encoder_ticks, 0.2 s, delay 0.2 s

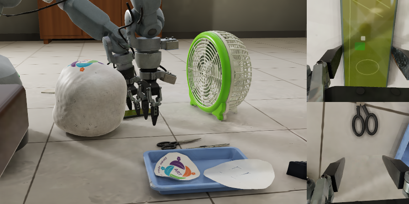R joints 6 46 -90 88 136 -20 41, 379 -242 94, 2 -1 -100, -6 -100 1, 62. L joints 20 -69 55 -58 -108 26 -44, 481 106 10, 20 1 -98, 1 -100 -1, 73. Camera -77 -1175 424, 43 86 -26, 89 -45 0
2117,2575,1019,3046,3594,1825,2509,62,2280,1259,2679,1385,814,2347,1549,73

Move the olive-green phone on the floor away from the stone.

2117,2575,1019,3046,3594,1825,2509,62,2274,1275,2676,1358,803,2352,1534,59
